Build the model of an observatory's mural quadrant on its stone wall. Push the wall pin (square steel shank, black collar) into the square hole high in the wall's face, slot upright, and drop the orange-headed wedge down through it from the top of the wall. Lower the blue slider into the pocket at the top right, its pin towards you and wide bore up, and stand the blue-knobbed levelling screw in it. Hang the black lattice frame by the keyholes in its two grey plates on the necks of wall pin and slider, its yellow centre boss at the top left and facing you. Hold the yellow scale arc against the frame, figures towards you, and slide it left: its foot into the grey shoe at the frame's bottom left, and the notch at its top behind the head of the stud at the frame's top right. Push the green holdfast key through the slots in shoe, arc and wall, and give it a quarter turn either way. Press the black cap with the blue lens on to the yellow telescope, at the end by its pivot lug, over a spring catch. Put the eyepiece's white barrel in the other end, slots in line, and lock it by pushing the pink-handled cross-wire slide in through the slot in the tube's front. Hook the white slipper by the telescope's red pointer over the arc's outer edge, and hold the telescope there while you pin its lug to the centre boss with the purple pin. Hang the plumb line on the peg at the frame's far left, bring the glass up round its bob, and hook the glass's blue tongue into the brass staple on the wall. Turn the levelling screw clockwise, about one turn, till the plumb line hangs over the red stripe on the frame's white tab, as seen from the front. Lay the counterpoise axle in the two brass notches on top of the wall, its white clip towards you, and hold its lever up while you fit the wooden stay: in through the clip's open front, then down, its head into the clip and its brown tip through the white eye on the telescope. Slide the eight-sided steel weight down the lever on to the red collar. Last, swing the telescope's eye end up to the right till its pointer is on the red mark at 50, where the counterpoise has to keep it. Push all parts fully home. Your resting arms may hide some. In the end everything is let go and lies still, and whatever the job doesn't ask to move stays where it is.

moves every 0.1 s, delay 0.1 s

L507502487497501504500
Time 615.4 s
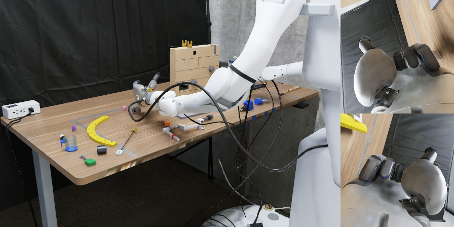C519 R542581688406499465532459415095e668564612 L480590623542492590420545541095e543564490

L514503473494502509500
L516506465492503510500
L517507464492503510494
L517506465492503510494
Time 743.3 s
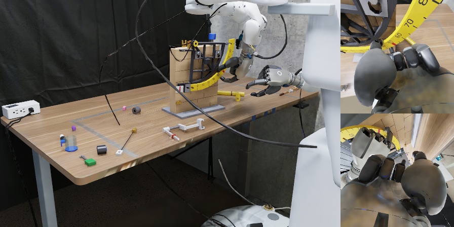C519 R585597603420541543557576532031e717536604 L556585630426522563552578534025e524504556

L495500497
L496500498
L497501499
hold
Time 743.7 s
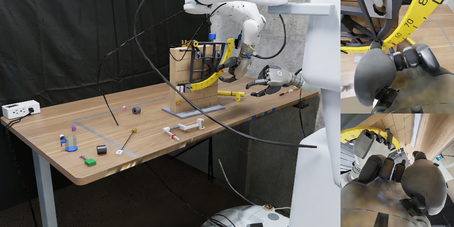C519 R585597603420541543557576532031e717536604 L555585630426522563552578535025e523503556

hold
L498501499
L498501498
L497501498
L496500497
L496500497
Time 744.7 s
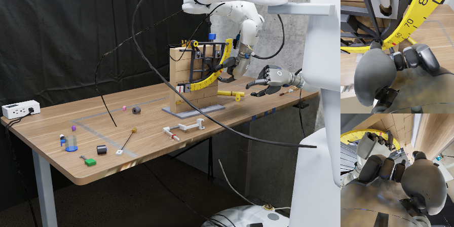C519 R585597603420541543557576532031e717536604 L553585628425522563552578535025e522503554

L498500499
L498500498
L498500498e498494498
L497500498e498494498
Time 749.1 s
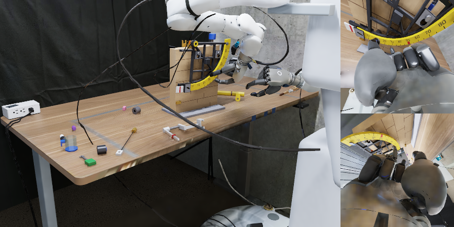C519 R585597603420541543557576532031e717536604 L546584608414513549549547574044e508515524

L482520473511489491500
L482520473511489491500
L481519474512488492500
L482520474511488491500
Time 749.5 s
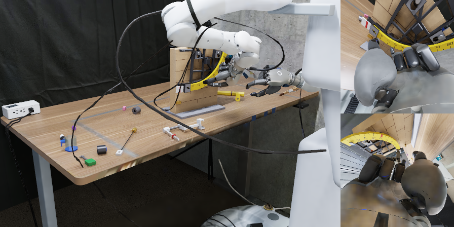C519 R585597603420541543557576532031e717536604 L538588601409514538540524588044e507523504

L482521474511488491500
L480519475511488491500e512514460
L481520476511488491500e513514464
L480518477512487491500
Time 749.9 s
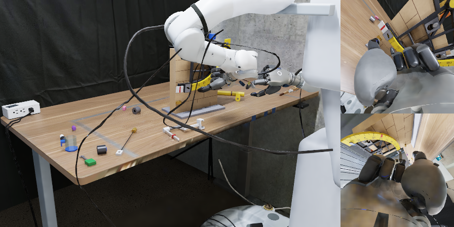C519 R585597603420541543557576532031e717536604 L531593593406520526527502596044e511528490

L480518478512488491500
L480517478511488491500
L480516478511487492500
L480514480512487492500
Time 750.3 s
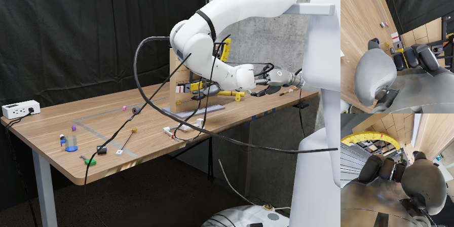C519 R585597603420541543557576532031e717536604 L522598585405529513507478597044e516533482

L481515480511488491500
L481514481511488491500
L481512481512487491500
L481512481512487491500
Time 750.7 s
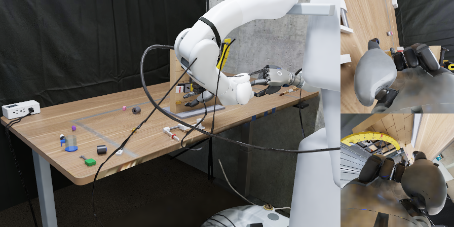C519 R585597603420541543557576532031e717536604 L515602579408539504489463592044e519537480

L481511480512488491500e513514491
L481510479511487492500e514514489
L481511478511487492500
L482510478511487491500
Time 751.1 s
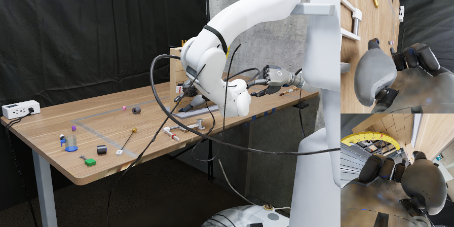C519 R585597603420541543557576532031e717536604 L506605571414551496465449579044e524543477

L481509477511487491500
L481508477511486491500e515511488
L481508477511486491500e520512482
L481507474511486491500
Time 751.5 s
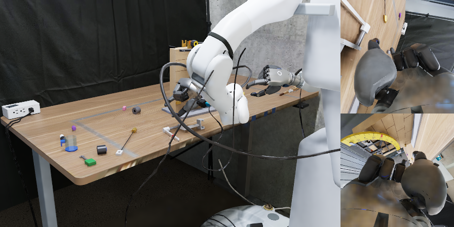C519 R585597603420541543557576532031e717536604 L498607563423563490445443561044e530547472

L481507472511486491500
L482506470511486490500
L482506468511486490500
L481505468512485491500e533507475
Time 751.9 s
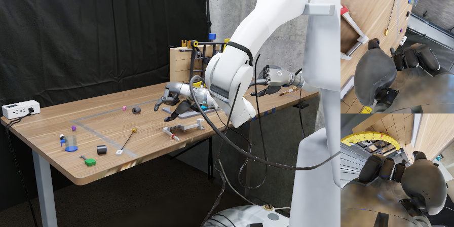C519 R585597603420541543557576532031e717536604 L489608553434574488428442539044e541550462

L480504469512485491500e530505479
L480504467511486491500
L479501468511486492500
L487499481507492495500
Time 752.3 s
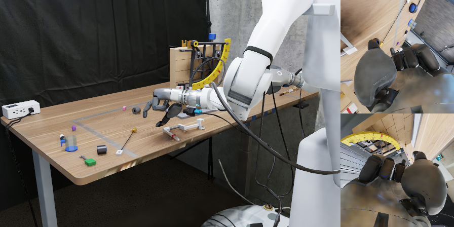C519 R585597603420541543557576532031e717536604 L481610542445583489417447517044e550551456

L487499481507492495500e521502488
L482501475509489493500e529504487
L486501477507491495500
L484499478507491496500
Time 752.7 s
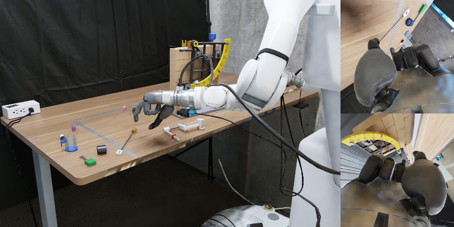C519 R585597603420541543557576532031e717536604 L475609534453588492412453500044e558552452

L481501475509489493500
L483499479507491495500e526507496
L482498479508492496500e528509498
L480503472510489493500
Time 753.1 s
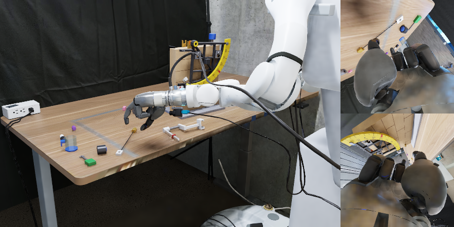C519 R585597603420541543557576532031e717536604 L469609528460592498409460487044e564554451

L482500474507491495500
L480497477507491497500
L479500475509490495500e513508505
L480500477508491495500e512508506
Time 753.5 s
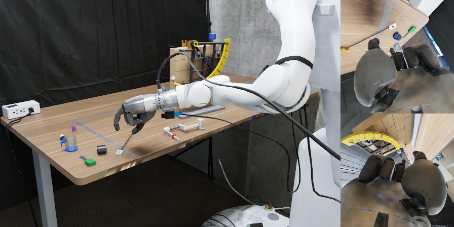C519 R585597603420541543557576532031e717536604 L461610518467594503410469470044e569555451

L479499476508491495500
L476499475510490495500
L478498477508491496500
L477498477508491496500
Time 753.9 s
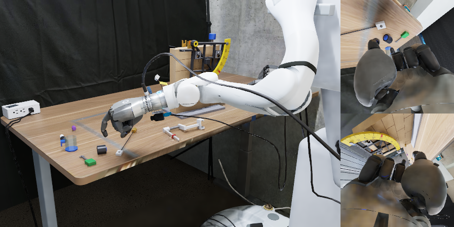C519 R585597603420541543557576532031e717536604 L453610509473596511413480456044e571558453

L476499478509491496500
L477498478508491496500
L486498488505495498500
L488498491504496498500
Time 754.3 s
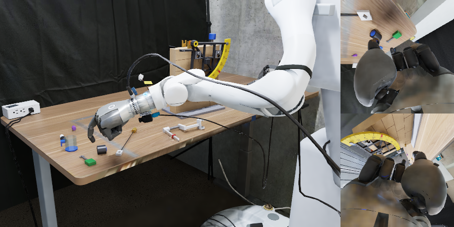C519 R585597603420541543557576532031e717536604 L445609501476596517417489445044e569559455

L489501490505496497500
L488499489505496498500
L490499492504497499500
L492500494503497499500
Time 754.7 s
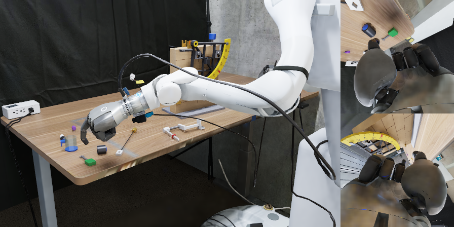C519 R585597603420541543557576532031e717536604 L441609497478595522420495440044e567560457

L494501495502497498500
L494501496502498498500
L494500496502498499500
L494499495502498499500
